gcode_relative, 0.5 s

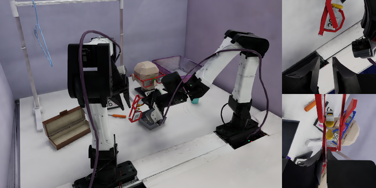R 237 42 123, 62 62 -48, 18 48 86, 4. L 173 158 177, -3 -40 -91, -39 -84 38, 23. Camera -466 417 610, 78 -39 -49, -45 -89 1

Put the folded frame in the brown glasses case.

T1 G91 G1 X-4.4 Y-5.4 Z-1.6 A1.1 B0.3 C4.9 S0.0
T2 G91 G1 X-13.2 Y-6.4 Z-9.7 A-0.2 B1.1 C-2.1 S24.0
